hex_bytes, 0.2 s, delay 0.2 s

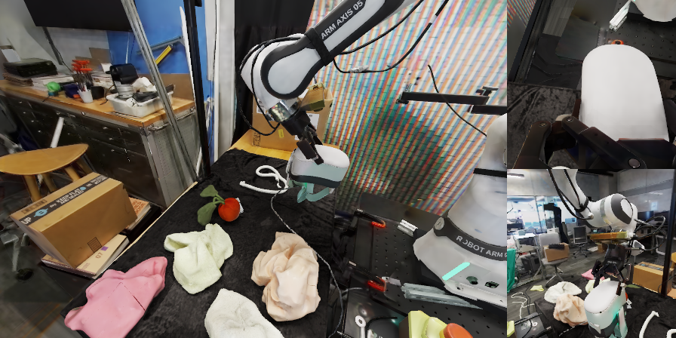R 217 307 536, 67 74 -9, -23 9 -97, 86. Camera 566, 2 56 83, 100 -3 0

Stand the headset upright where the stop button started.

8B07A888B7E082982778C
